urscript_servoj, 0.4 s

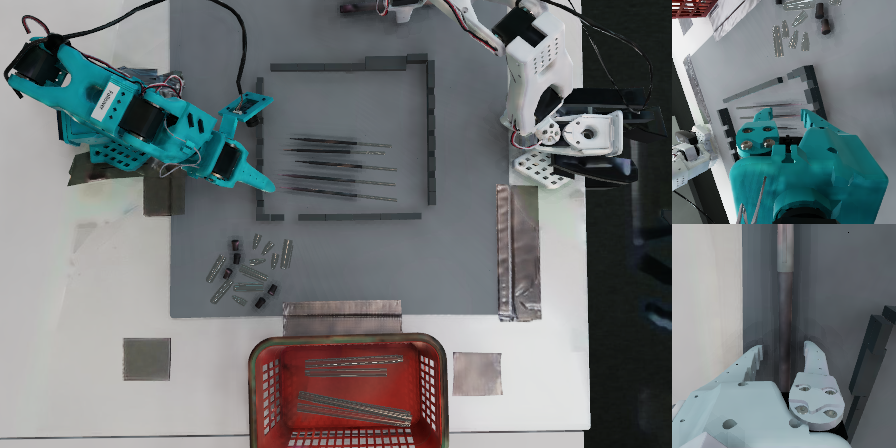R joints 47 23 -2 68 145, 154 -62 18, 2 1 -100, -99 -15 -2, 29. L joints 32 -91 83 58 7, -67 84 61, -28 -57 -77, 23 74 -63, 25. Camera -117 -19 865, 1 2 -100, 5 -100 -2
servoj([0.8180, 0.3986, -0.0326, 1.1814, 2.5272]) # right
rq_move(190) # right
servoj([0.5583, -1.5844, 1.4410, 1.0058, 0.1276]) # left
rq_move(198) # left

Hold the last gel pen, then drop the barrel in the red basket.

servoj([0.8076, 0.3866, 0.0023, 1.1579, 2.5282]) # right
rq_move(255) # right
